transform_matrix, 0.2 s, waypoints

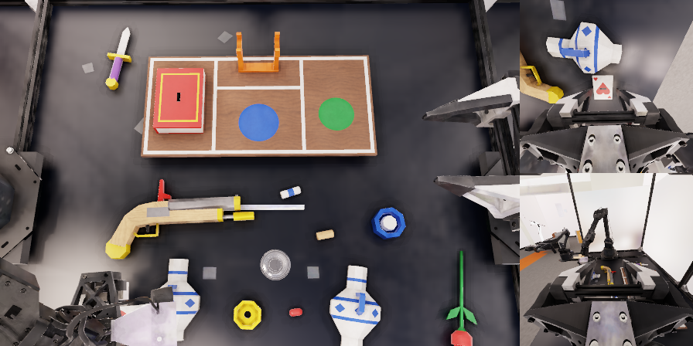R 1 -176 317, -1 100 5, 100 1 -5, 60. L -182 215 19, -2 -2 -100, -100 -8 2, 55. Camera -131 -2 693, 27 1 -96, 0 -100 -1
right matrix: 0.049 0.999 -0.008 0.001 -0.050 0.010 0.999 -0.176 0.998 -0.049 0.050 0.317; gripper: 0.060
left matrix: 0.081 -0.997 -0.016 -0.182 -0.997 -0.080 -0.015 0.215 0.014 0.017 -1.000 0.019; gripper: 0.055

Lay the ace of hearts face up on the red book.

right matrix: 0.049 0.999 -0.008 0.001 -0.051 0.010 0.999 -0.176 0.998 -0.048 0.051 0.317
left matrix: 0.076 -0.997 -0.009 -0.180 -0.997 -0.076 -0.002 0.218 0.002 0.009 -1.000 0.015; gripper: 0.056
